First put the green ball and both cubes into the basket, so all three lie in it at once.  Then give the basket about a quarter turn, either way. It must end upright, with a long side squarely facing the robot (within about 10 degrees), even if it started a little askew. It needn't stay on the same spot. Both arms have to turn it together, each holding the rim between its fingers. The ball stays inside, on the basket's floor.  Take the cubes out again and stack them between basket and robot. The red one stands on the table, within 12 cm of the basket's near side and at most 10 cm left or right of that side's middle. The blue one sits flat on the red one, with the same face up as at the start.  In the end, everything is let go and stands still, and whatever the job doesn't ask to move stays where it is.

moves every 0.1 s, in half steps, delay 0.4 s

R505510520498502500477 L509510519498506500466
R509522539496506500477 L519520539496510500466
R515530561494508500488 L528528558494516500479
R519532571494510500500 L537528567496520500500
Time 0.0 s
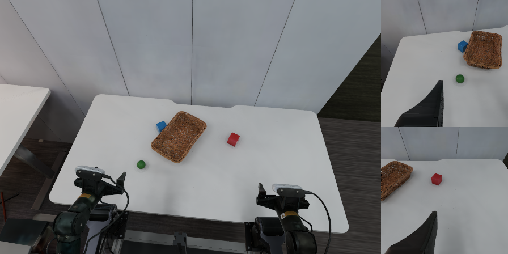C555 R576693320506552585600501492100 L428689332514550586598503482099

R522530575496512498500 L540528573496522500500
R522530577496512498500 L540528573498522500500
R520530577496512498500 L538528573498520498500
R520530579496512498500 L538530573496520500500
R518532579496512498500 L536530574496522500500
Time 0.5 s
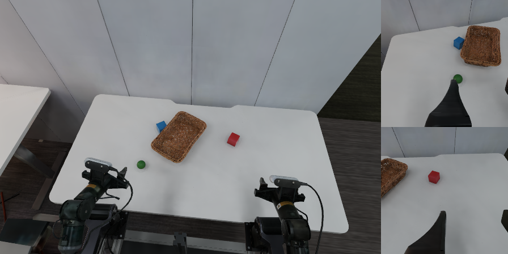C555 R578700328508557582599503488078 L431695340520555581597504474066

R516532577496512498500 L534532574496522500500
R508532578496510500500 L530532576498522500500
R504532578496510500500 L528532576498520500500
R496534579496510500500 L524534576496520502500
R492532579496510502500 L520530579498520504500
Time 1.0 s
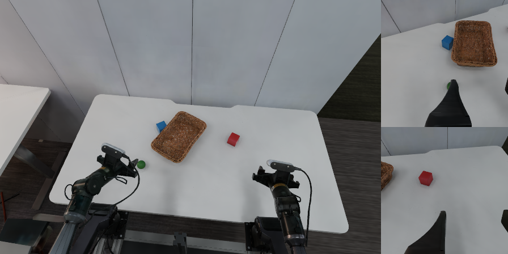C555 R582708343515562577598502480077 L439703354531560573591503458066

R488528583496510502500 L518530581498520504500
R484528583496508502500 L516532581498520504500
R484530581496510502500 L516534579496520504500
R482532578496510502500 L516534577496522504500
R482530578496510502500 L516534575494524504500
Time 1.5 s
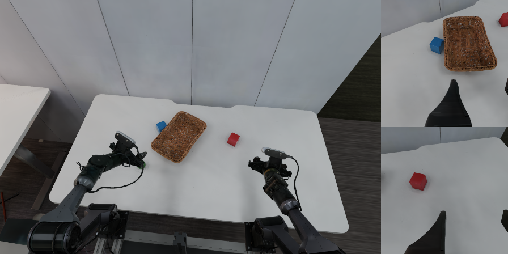C555 R583716357521567571596501470077 L446711368543564563582501443066

R484532575494512500500 L517536573494524502500
R481532574494512498500 L515536573494526502500
R481534572494514498500 L513540571494528504500
R479532572494514498500 L511540569492528507500
R479534570494514498500 L509540568492528507500
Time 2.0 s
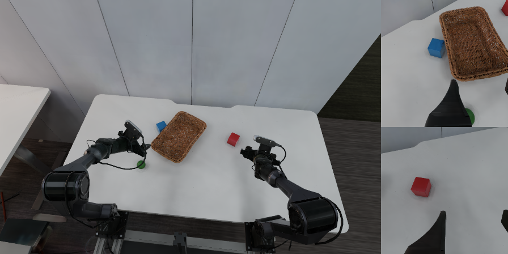C555 R578725372523572566593503465077 L448721384547570554574502432066

R477534568492514501500 L505540566492528507500
R475536566492514501500 L503542566492526505500
R475536566492514501500 L501542566490526505500
R475536564492514501500 L499542564490526505500
R476534560492512501500 L498538558490524505500
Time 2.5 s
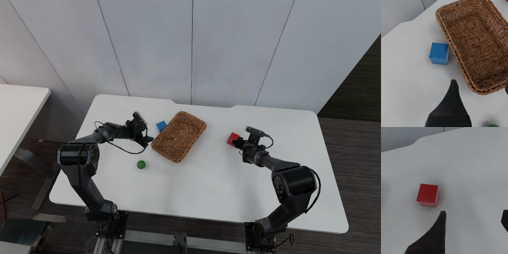C555 R573732387526576560591502458077 L449730399552575542560503420066

R480530552492510501500 L498532550492520505500
R485526541492508499500 L497526540492516505500
R492516527494506496500 L500516524494510502500
R496512520496506496500 L499514518494508500500
R497510520496504498500 L499512516496508500500
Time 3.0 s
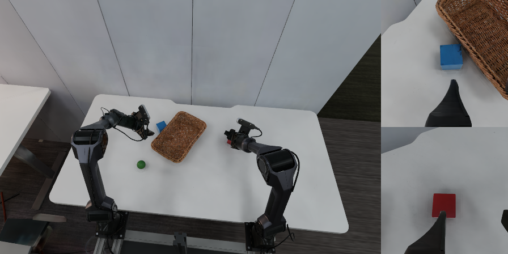C555 R567740399529579554587502450077 L449738412554579530545503411066

R497510520496504498500 L501510516496508500500
R497510518 L499508514496506500500
R501508516498504496500 L501508512496506498500
R501508514498504496500 L501506512496506498500
R499508514 L501506512496506498500
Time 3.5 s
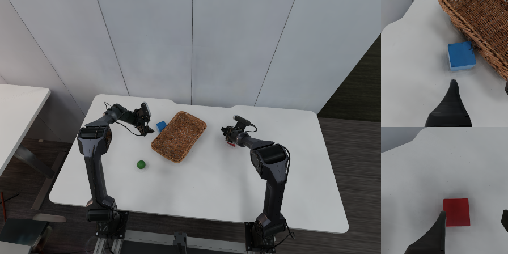C555 R563744406529582550584502447077 L448743419553581523537502407066

R499506514496504498500 L499506512496504500500
R501504510 L498504506
R502502504
R504500502
R506500502 L502498498
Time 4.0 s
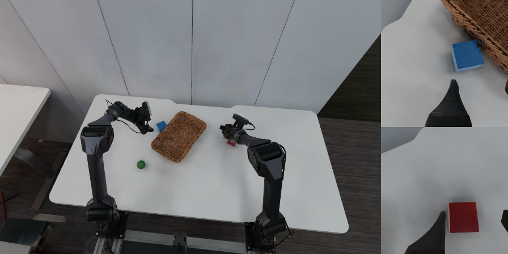C555 R562746409530582548583502445077 L448745423553582520533502406066

R506500502 L502498498
R506500502
R504500500
hold
hold
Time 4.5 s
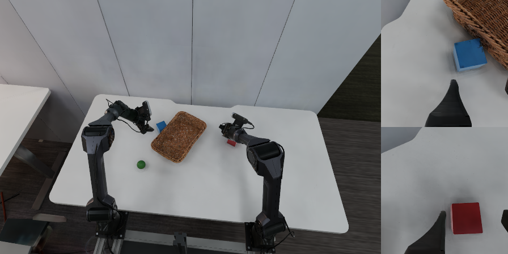C555 R562746410530583547583502444077 L447746423553583519532501405066

hold
hold
R498522502500496498500 L512518503
R494544502 L523538506500496498500
R492560505502494498500 L535554513
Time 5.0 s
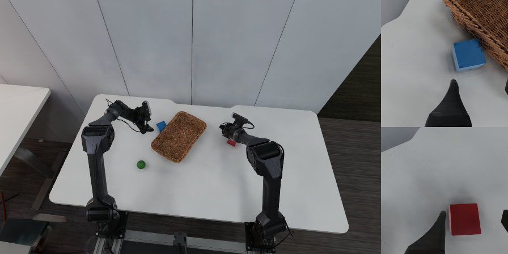C555 R563746410531583546582500443077 L447746423553583518532500405066

R488564505502494502500 L546558519
R486554503502494502500 L550552520
R488544501500494502500 L548544521
R492526501502496502480 L540532519
R492514499502498504480 L531524518
R494506498500498504460 L521512514504500500492
